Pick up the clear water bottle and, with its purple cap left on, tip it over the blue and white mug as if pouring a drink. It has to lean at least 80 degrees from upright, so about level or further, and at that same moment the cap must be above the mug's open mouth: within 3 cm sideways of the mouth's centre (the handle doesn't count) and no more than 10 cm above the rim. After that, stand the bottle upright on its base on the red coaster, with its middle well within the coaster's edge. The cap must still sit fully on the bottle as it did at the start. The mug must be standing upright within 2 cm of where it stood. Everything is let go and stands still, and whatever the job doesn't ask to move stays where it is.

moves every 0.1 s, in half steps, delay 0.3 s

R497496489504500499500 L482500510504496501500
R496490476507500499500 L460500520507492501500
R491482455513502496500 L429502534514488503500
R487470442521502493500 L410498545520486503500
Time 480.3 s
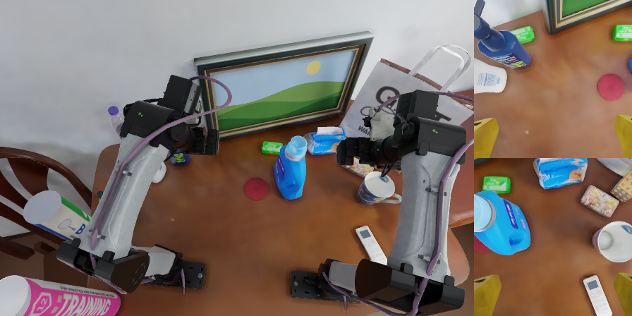C558 R583640337500590543600503494095 L472637347505588547600499492094

R484464425528504491500 L390492554527484504500
R484464417530504490500 L381486565534484506500
R484466411534506489500 L373486571537486508500
R481468411535506487500 L371486575538488510500
R480472410535506487500 L369484578541490510500
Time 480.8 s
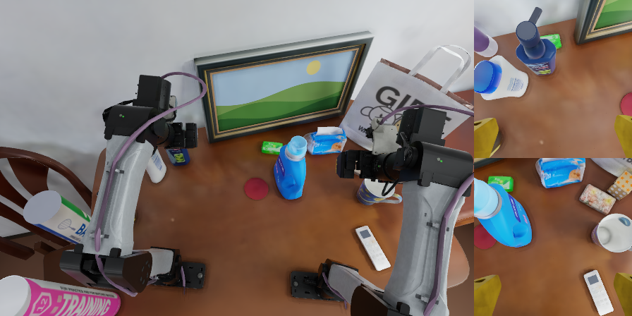C558 R580636325503585553600500493095 L452640355494585553600501510094

R481472411538508487500 L369486581541490510500
R481476414538508487500 L369498587538492510500
R481482417535508487500 L372506589538494510500
R483486429531508489500 L387520591535496510500
R484488436527508490500 L403528589535498510500
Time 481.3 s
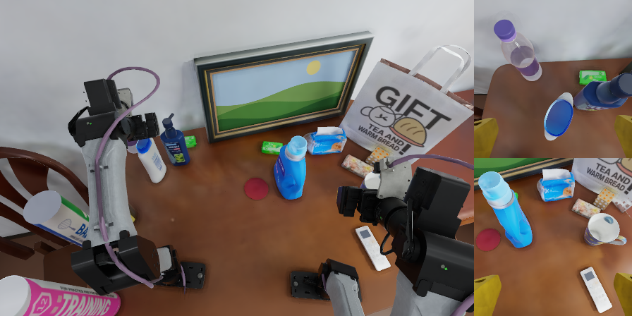C558 R574630305512567573599494490095 L423642366481573565597502526094

R482492451521504493500 L434530581531502508500
R483494460518500493500 L456528572527504507500
R487496470514500494500 L475514557521504507500
R489498477513500496500 L483504545518504507500
R493498487508500497500 L489494531514502506500
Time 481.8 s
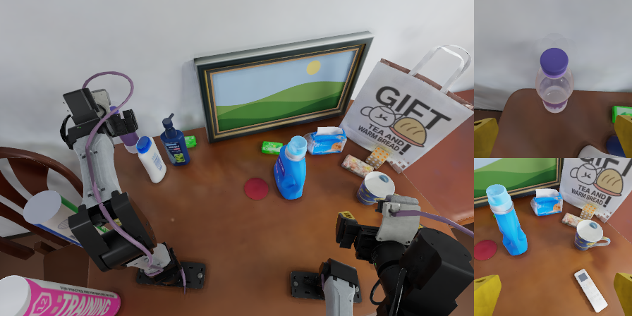C558 R572627292521551583598490482095 L405654379476565572595500531094

R496498493 L494490520510502504500
R496498496 L497492514508502503500
R497498497 L497494511506502503500
R497498497 L497496508
R497498497 L499498507
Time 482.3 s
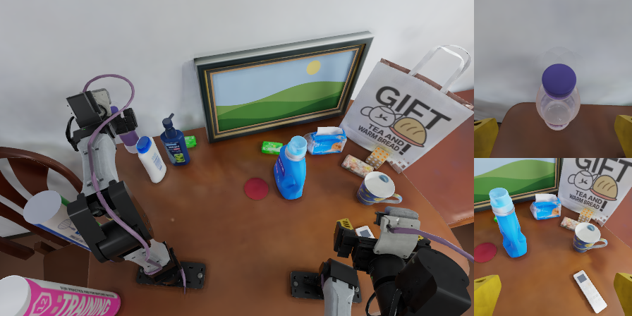C558 R571627290522548585598489481095 L403655383475560576595500531094

R497496497 L499498507
R497496497 L500502506
hold
hold
hold
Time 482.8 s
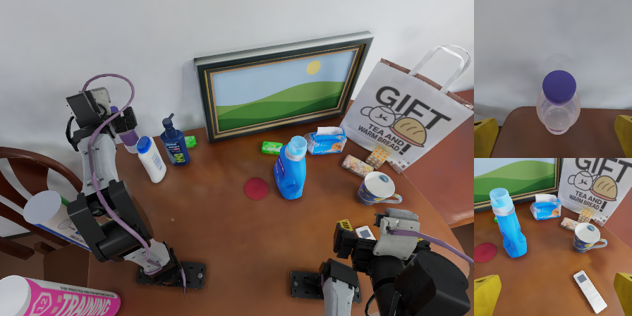C558 R571627289522547585598489481095 L403655384475559577595500531094

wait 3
L500514508
L499530518
L492552531
L490564541
L490558544501500499500
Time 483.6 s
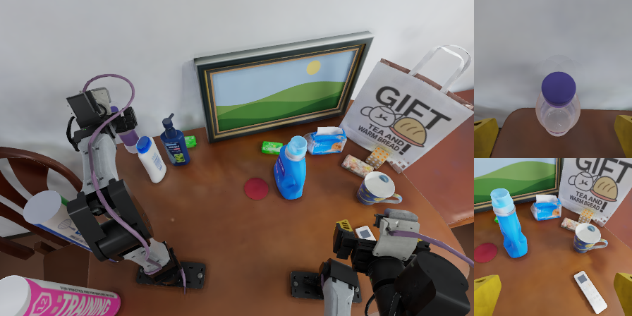C558 R570627289522547586598489481095 L402656385475558577595500530094

L490544541
L490524533506498503500
L493512527507498501500
L499502518
L500498511
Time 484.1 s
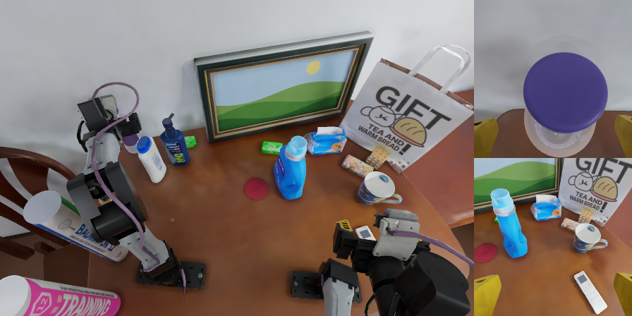C558 R570627289522547586598489481095 L400670391477561576596500529094

L501496507
L501498504
L503500503
L503500503
hold
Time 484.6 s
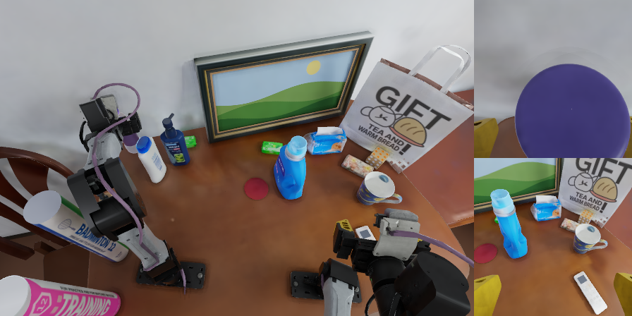C558 R570627289522546586598489481095 L399670393477559577596500529094

hold
hold
L497500500499498501460
L499500501499500501460
L500500500499500501460
